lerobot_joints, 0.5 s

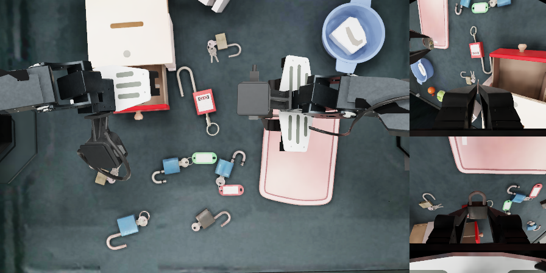R joints -10 -6 34 9 38 -10, 28 -90 99, -4 42 -91, -100 4 7, 31. L joints 11 -17 32 -1 46 99, 66 111 164, 7 -49 -87, -2 87 -50, 1. Camera -2 16 869, -2 0 -100, -1 -100 0
{"right_j1.pos": -9.9, "right_j2.pos": -5.9, "right_j3.pos": 34.1, "right_j4.pos": 9.3, "right_j5.pos": 38.2, "right_j6.pos": -10.3, "right_grip.pos": 56, "left_j1.pos": 10.8, "left_j2.pos": -17.3, "left_j3.pos": 32.1, "left_j4.pos": -1.0, "left_j5.pos": 45.6, "left_j6.pos": 98.6, "left_grip.pos": 2}

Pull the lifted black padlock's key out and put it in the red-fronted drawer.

{"right_j1.pos": -8.7, "right_j2.pos": -0.9, "right_j3.pos": 39.6, "right_j4.pos": 0.8, "right_j5.pos": 37.5, "right_j6.pos": -0.8, "right_grip.pos": 0, "left_j1.pos": 16.4, "left_j2.pos": -10.8, "left_j3.pos": 40.2, "left_j4.pos": -4.8, "left_j5.pos": 44.9, "left_j6.pos": 106.4, "left_grip.pos": 0}
